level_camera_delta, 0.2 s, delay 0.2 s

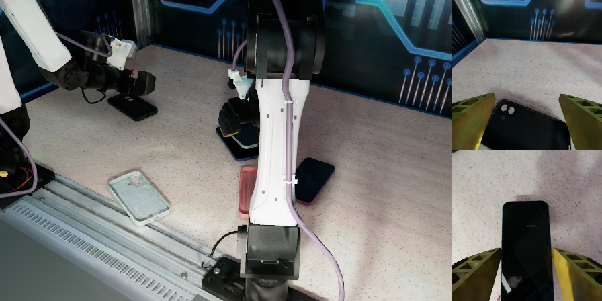R 47 508 823, -22 87 43, 91 2 42, 71. L -237 485 1032, 44 41 80, 88 -4 -47, 93. Camera 556, 0 57 82, 100 -1 0

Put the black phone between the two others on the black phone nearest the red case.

R490505514513509500459 L500500500
